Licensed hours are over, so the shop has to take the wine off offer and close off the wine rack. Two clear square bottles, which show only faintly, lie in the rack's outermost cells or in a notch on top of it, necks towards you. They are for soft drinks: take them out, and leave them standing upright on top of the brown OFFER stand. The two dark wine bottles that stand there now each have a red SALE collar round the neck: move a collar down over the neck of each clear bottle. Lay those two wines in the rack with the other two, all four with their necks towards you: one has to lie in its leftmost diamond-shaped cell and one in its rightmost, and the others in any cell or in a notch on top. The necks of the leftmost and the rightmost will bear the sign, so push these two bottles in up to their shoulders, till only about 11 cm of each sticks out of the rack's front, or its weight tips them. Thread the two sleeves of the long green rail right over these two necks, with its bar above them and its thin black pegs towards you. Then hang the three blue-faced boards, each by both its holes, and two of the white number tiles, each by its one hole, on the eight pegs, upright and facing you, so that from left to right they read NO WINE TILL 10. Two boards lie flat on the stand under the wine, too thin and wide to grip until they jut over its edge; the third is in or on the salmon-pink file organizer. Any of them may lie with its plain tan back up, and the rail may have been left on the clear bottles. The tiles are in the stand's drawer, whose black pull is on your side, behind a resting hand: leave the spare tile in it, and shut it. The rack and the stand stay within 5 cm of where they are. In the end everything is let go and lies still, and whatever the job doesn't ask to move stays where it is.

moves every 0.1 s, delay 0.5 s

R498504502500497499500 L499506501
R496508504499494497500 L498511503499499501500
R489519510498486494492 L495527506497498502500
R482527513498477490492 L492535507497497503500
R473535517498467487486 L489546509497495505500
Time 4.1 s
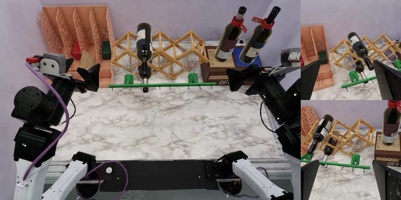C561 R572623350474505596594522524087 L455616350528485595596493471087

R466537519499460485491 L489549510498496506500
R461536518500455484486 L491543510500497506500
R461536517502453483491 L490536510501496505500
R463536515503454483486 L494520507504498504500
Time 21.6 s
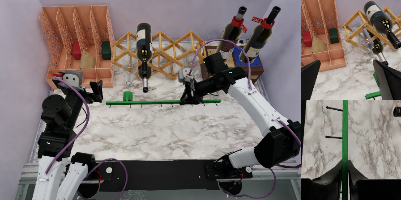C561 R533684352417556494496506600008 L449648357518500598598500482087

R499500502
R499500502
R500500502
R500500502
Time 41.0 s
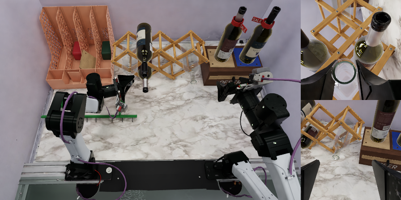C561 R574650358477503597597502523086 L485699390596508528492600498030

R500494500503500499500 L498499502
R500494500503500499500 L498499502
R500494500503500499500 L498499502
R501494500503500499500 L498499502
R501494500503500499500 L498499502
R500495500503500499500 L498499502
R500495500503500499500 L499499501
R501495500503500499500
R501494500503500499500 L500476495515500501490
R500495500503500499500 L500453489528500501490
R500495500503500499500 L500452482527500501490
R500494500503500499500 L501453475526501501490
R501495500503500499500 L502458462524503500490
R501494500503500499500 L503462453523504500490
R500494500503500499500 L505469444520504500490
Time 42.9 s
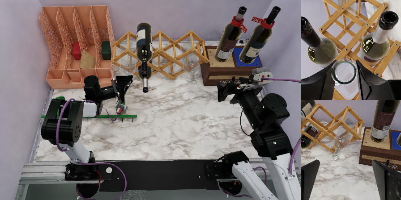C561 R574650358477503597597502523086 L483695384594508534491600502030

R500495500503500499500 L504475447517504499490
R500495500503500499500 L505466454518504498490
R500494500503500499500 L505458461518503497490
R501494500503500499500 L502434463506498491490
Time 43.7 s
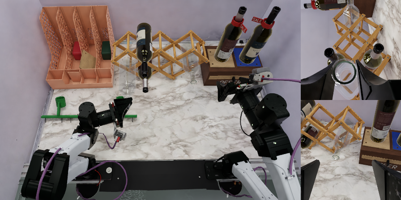C561 R574650358477503597597502523086 L485689353595505532493599507030

R501494500503500499500 L498448464463503496490
R501494500503500499500 L501466458463513503490
R500495500503500499500 L504469451466521505490
R500494500503500499500 L510472451470526503490
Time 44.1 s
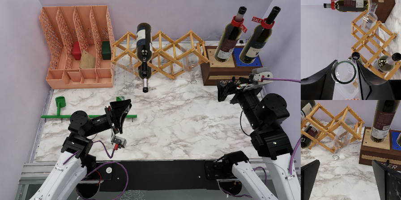C561 R574650358477503597597502523086 L485662338593494536508600498030

R500494500503500499500 L515473450472530500490
R501494500503500499500 L521482462473526497490
R501494500503500499500 L523487475472521494490
R500495500503500499500 L527496500472512493490
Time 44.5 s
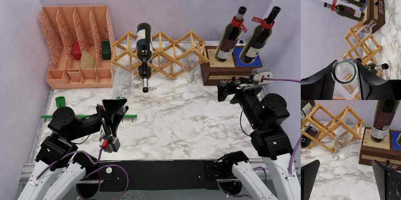C561 R574650358477503597597502523086 L485649328594508533507589456030

R500495500503500499500 L530500516472505491490
R501495500503500499500 L534507536473498490490
R501495500503500499500 L537513551474492490490
R500494500503500499500 L535513556477489491490
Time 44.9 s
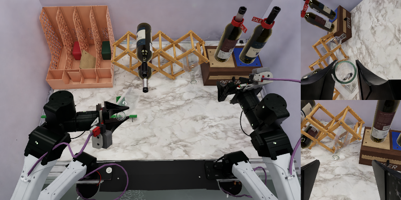C561 R574650358477503597597502523086 L488648321597519513497566425030

R500494500503500499500 L532507555481488491490
R500494500503500499500 L526498542489491491490
R501494500503500499500 L521488530495494490490
R501495500503500499500 L516490516498498491490
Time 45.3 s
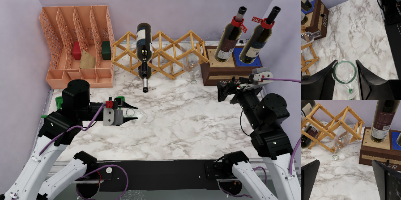C561 R574650358477503597597502523086 L497660331597524510503526404030

R500494500503500499500 L511496508497500494490
R500495500503500499500 L509495501500503495490
R500494500503500499500 L508493498502504495490
R501494500503500499500 L508490497504505494490
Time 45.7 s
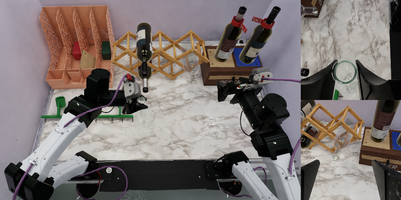C561 R574650358477503597597502523086 L502668344594529518518505402030

R501495500503500499500 L508489496505506494490
R500494500503500499500 L508487496505506494490
R500494500503500499500 L508486496506506494490
R500495500503500499500 L508486496506506494490
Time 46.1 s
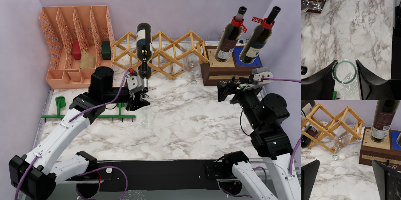C561 R574650358477503597597502523086 L503670347593530521523499403030

R501494500503500499500 L508486496506506494490
R501495500503500499500 L508485496506507494490
R500495500503500499500 L508485496506507494490
R500495500503500499500 L508485496506507493490
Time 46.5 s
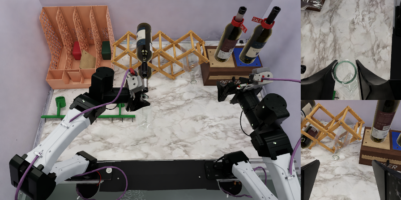C561 R574650358477503597597502523086 L503670347593530522523498403030

R500495500503500499500 L508485496506507493490
R501494500503500499500 L508485496506507494490
R501494500503500499500 L508485496506507494490
R500494500503500499500 L508485496506507493490
R500495500503500499500 L508485496506507493490
R500495500503500499500 L508485496506507493490
R501495500503500499500 L508485496506507494490
R501495500503500499500 L508485496506507493490
R500495500503500499500 L507486496506507494490
R500494500503500499500 L507486496506507494490
R500495500503500499500 L507486495506507494490
R501494500503500499500 L507486495506507494490
R501495500503500499500 L507486495506507494490
R500495500503500499500 L507486495506507494490
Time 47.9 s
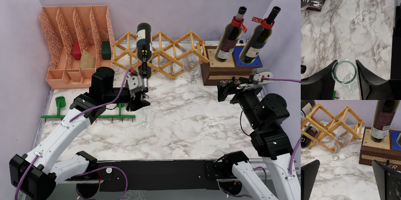C561 R574650358477503597597502523086 L503670347593530522523498403030

R500494500503500499500 L511488492507511491490
R500495500503500499500 L513490488509514489490
R501495500503500499500 L512501489508512490490
R501494500503500499500 L509509492506509493490
R500495500503500499500 L506509494505506494490
R500495500503500499500 L505505496506505495490
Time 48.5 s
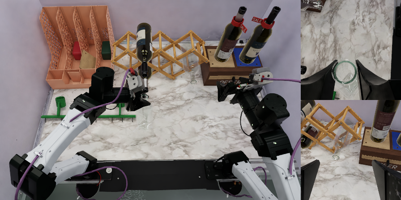C561 R574650358477503597597502523086 L504670347594528521522499402030

R501495500503500499500 L505498497506505495490
R501495500503500499500 L504497498505504496490
R500495500503500499500 L503497497504503497490
R500495500503500499500 L503497497503503498490
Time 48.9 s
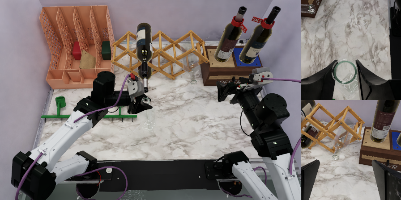C561 R574650358477503597597502523086 L505676345596524515515500401030

R500495500503500499500 L499507499498500502490
R501495500503500499500 L496516500494497505490
R501495500503500499500 L496516500494497505533
R500495500503500499500 L496515500494497505533
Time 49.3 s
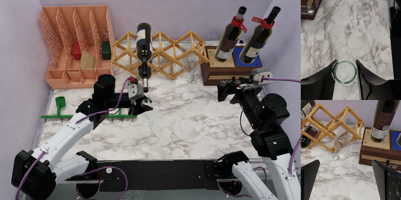C561 R574650358477503597597502523086 L506677345597521514514502401030

R500495500503500499500 L496515500494497505532
R500495500503500499500 L496515499494497505500
R501495500503500499500 L496515499494498505500
R501495500503500499500 L496515499494498505500
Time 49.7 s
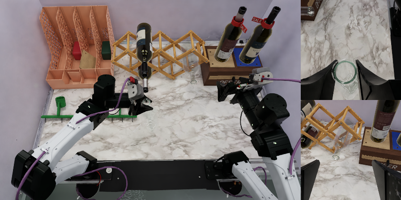C561 R574650358477503597597502523086 L506677345597521514514503401030

R500495500503500499500 L496515498494498505500
R500495500503500499500 L496515498494498505500
R500495500503500499500 L496515498494498505500
R501495500503500499500 L496514498494498505500
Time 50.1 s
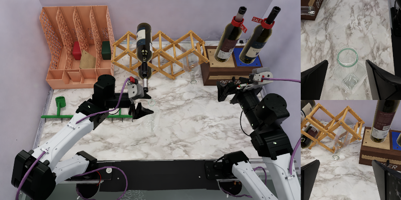C561 R574650358477503597597502523086 L506677346597521515515503401062

R501495500503500499500 L496514498494498505500
R500495500503500499500 L496514499494498505500
R500494500503500499500 L497514499494498505500
R500495500503500499500 L497514499494498505500
R501495500503500499500 L497513499495498504500
R501495500503500499500 L497513499495498504500
R500495500503500499500 L497513499495498504500
R500495500503500499500 L497513499495498504500
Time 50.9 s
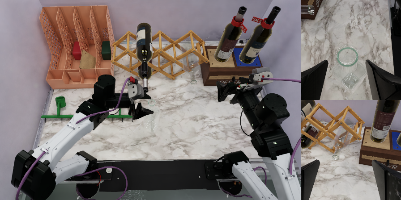C561 R574650358477503597597502523086 L506677346596522515515502401062

R500495500503500499500 L497513499495498504500
R501495500503500499500 L497513499495498504500
R501495500503500499500 L497513498495499504500
R500495500503500499500 L497513498495499504500
R500495500503500499500 L497513498495499504500
R500495500503500499500 L497512498495499504500
R501495500503500499500 L497512498495499504500
R501495500503500499500 L497511498495499504500
R500495500503500499500 L498511499496499504500
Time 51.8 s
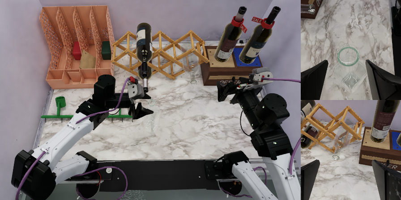C561 R574650358477503597597502523086 L506677346596522515515502401062

R500495500503500499500 L498511499496499503500
R500495500503500499500 L498510499496499503500
R501495500503500499500 L498510499496499503500
R501495500503500499500 L498510499496499503500
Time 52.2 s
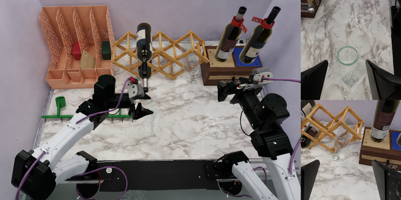C561 R574650358477503597597502523086 L506678346596523515515501401062

R500495500503500499500 L498510499496499503500
R505494504503500499500 L490512501495497505500
R509494509503501499500 L483514502494495507500
R522492521503502499500 L471506498495496506500
R528491531503501499500 L461496494497498503500
R538489542504499498500 L455481492502496500500
R540486548505497498500 L456470489506497497500
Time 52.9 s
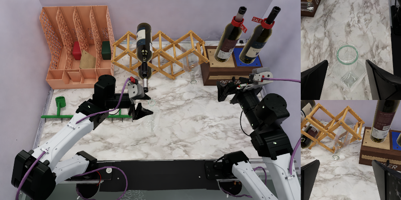C561 R575650358478503597598502522086 L505679345596525515516499401062

R540482551506495498495 L458467492507488495506
R540477552508494497495 L459467497506481494506
R541474552509495496494 L459470503505472494508
R544475552509497495500 L458474509503467493505
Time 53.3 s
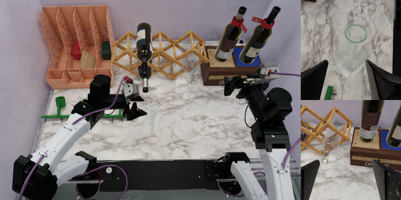C561 R586651366487505599599502513086 L495680347593529522524496403062

R544472549509498495500 L455479516500461492508
R544473548509499495500 L452482522499458491505
R540478542507500495500 L450480525500456490508
R536482536506500496500 L448477526502455490505
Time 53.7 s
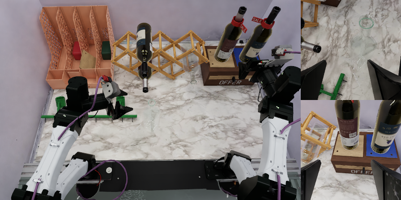C561 R603652385489508599599506511081 L481668347589520542541507409069

R526485526505500496495 L447475526504456490507
R520486518505500496495 L447471524506457491500
R511489510504500497500 L454469519507463492505
R506490505503499497500 L462468515508469494500
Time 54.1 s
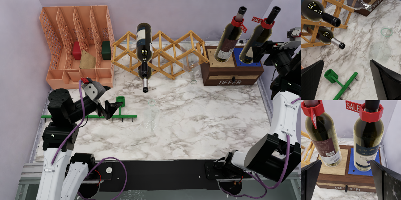C561 R620648403490505599599504510080 L468658349566510574574507433079

R503491502503499497500 L471472510507477495500
R502493500503499497500 L479478507506484496500
R501495499502500498500 L485483505505489497500
R501496499 L491485504504493498500
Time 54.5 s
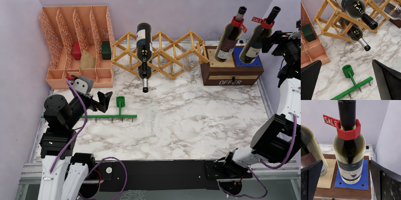C561 R626646409491503600600503509075 L456656355539507592592503461084

R501496499 L495485503504496498500
R501496499 L497485503504497498500
R501496499 L497486503504498498500
R501496499 L498486502504498499500
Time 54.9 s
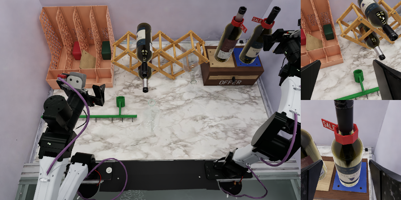C561 R627645410490502599599502510075 L450652357522504598598501478086

R501496499 L498486502505499499500
R501496499 L499486502505499499500
R501497499 L498486502505499499500
R501497499 L499487502504499499500
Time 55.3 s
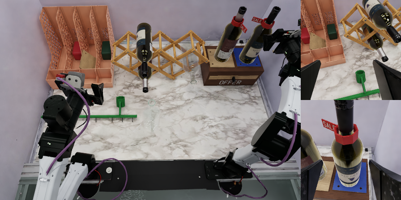C561 R627645410490502599599502510075 L449652357520504598598501480086

R501498499 L498487502504499499500
L499487502504499499500
L499487502504499499500
L499487502504499499500
L499487502504499499500
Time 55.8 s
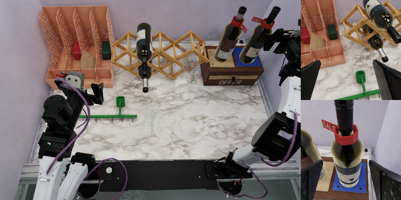C561 R627645410490501600600502510075 L449652357520503598598501480086

L498487502504499499500
L498487502504499499500
L498487502504499499500
L499487502504499499500
L499487502504499499500
L499488501504499499500
L499489501503499499500
L499490501503499499500
L499490501503499499500
L498491501503499499500
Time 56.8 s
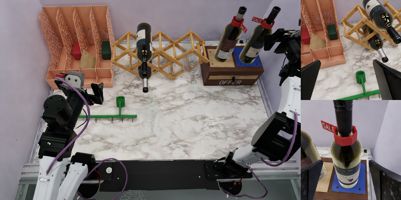C561 R627644410491501600600501509075 L449651357520503598598501480086

L498491501503499499500
R499504508499501500500 L498491501503499499500
R498507517498502501500 L499491501503499499500
R497507527498505501500 L499491501503499499500
R497506536498507501500 L499491501503499499500
R497505541499509500500 L499491501503499499500
R499504541499510500500 L499491501503499499500
R502503537499511499500 L499492501
R504501533499510499500 L498493501
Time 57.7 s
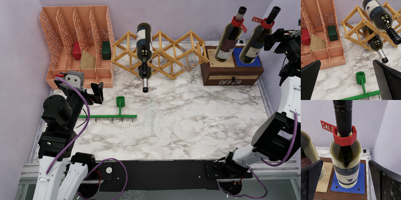C561 R627645411491501600600501509075 L449651357520502598598501480086

R504502524499508499500 L498493501
R504503517499506500500 L499493501
R502505510498505500500 L500494501
R501505508498503501500 L500493501
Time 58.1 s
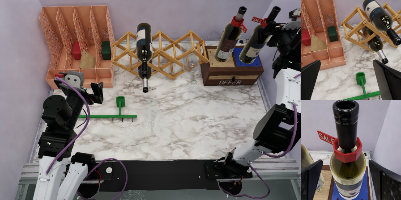C561 R624646422497502600600500503075 L449650357520502598598501480086

R499499505499502501500 L499493501
R499494502501501502500 L499494501
R499495502500501502460 L498494501
R499496502500501502460 L498494501
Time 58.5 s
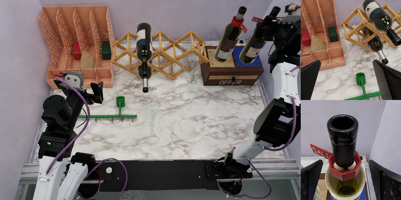C561 R626645427502501600600499498075 L449650357520501598598501480086

R498496502500501502460 L499494501
R499496502500501502460 L500494501
R499496502500501502460 L500494501
R499496502500501502460 L499494501
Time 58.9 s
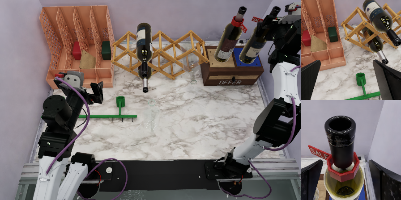C561 R626645427503501600600498497055 L449650357520501598598501480086

R498496502 L499494501
R498496502 L499494501
R499497502 L499495501
R500497502 L499496501
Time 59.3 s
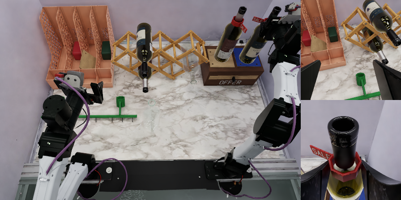C561 R626645427503501600600499497047 L449650357520501598598501480086

R500497502 L499498500
R500497502
R500497502
R500498502
R500498502
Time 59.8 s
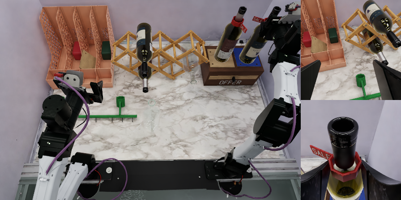C561 R626645427503501600600498497047 L449649357519500598598501481086

hold
R500503502
R500503502
R500503502
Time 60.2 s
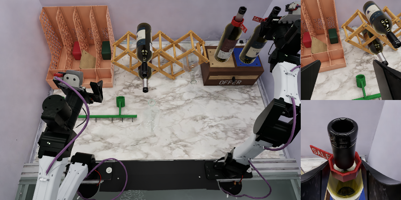C561 R626644427503500600600499497047 L449649357519500598598500481086

R500503502
R500503502
R500503502
R500503502
R500502501
R500502501
R500502501
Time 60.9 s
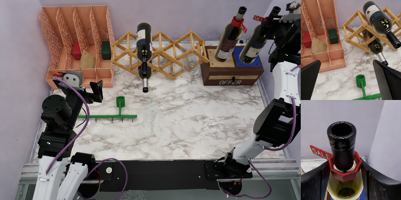C561 R626643427504500600600500496047 L449648357519500598598500481086

R500502501
R500502501
R500502501
R500502501
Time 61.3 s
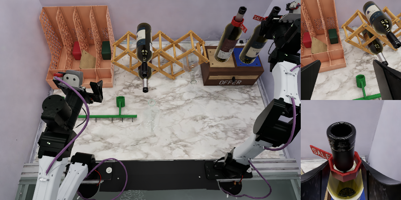C561 R626643427504500600600500496047 L449648357519500598598500481086

R500502501
R501502503498499500490
R501502505
R501488505
R500475502
R499461500
R499455498
R499460497
R499469498495499501490
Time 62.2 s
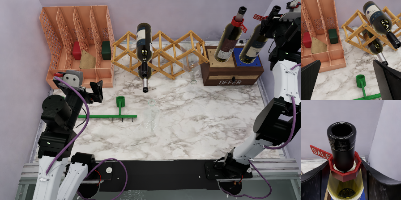C561 R626643428504502600600500496047 L449648357519500598598500481086

R500483499493499501490
R500492500493499502490
R495500483493499501490
R490501467494499500490
